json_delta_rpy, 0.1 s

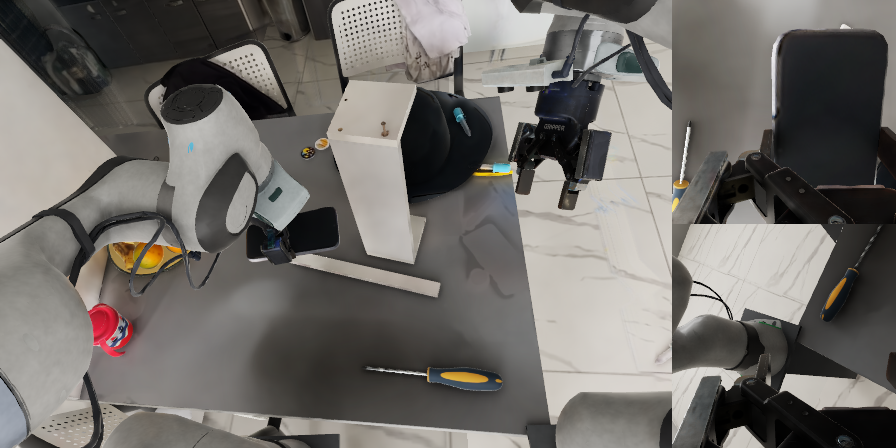R 327 -198 316, -68 28 -68, 73 34 -59, 88. L 367 199 244, 9 1 -100, 99 8 9, 78. Camera -12 -15 868, 52 17 -83, -2 -98 -21

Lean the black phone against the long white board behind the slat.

{"right": {"position": {"x": -0.8, "y": 3.7, "z": -1.6}, "rotation": {"roll": 0.0, "pitch": 2.2, "yaw": -2.3}}, "left": {"position": {"x": -4.6, "y": -12.3, "z": 1.4}, "rotation": {"roll": 0.0, "pitch": -0.1, "yaw": -1.6}, "grip": 0.42}}
